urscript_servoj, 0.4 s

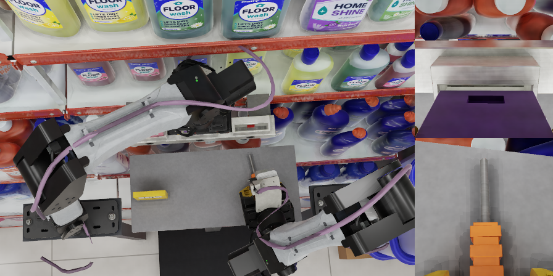R joints 113 101 37 -42 46 109, 40 -96 15, 74 11 -66, 17 -99 2, 40. L joints -61 102 82 -69 -4 -61, 169 25 126, 8 1 -100, 0 -100 -1, 68. Camera -84 22 1116, 22 -1 -98, -6 -100 0
servoj([1.9702, 1.7568, 0.6501, -0.7342, 0.8101, 1.9081]) # right
rq_move(147) # right
servoj([-1.0702, 1.7717, 1.4351, -1.2006, -0.0728, -1.0685]) # left
rq_move(72) # left

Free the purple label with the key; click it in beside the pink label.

servoj([1.9870, 1.7039, 0.6833, -0.8330, 0.8162, 1.9345]) # right
rq_move(146) # right
servoj([-1.0692, 1.7725, 1.4042, -1.1703, -0.0725, -1.0665]) # left
rq_move(106) # left
